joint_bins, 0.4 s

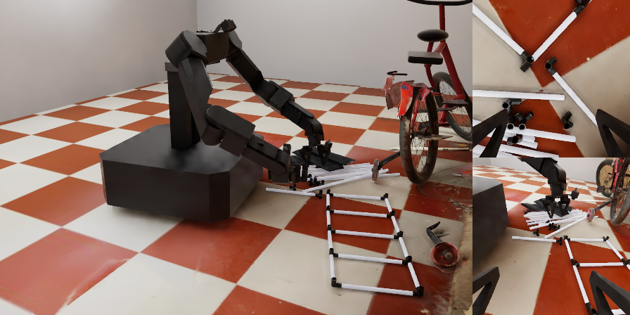R joints -43 37 67 -52 4 57 -57, 533 -185 267, -2 97 -25, 100 4 6, 99. L joints 32 -32 -52 60 48 -20 -51, 565 226 149, 15 -28 -95, -61 -78 13, 99. Torso joints 328. Base. Camera 849 -1698 878, -31 89 -34, 94 34 0

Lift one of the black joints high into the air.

128 128 128 128 128 128 128 253 158 101 70 99 178 111 112 252 128 128 128 128
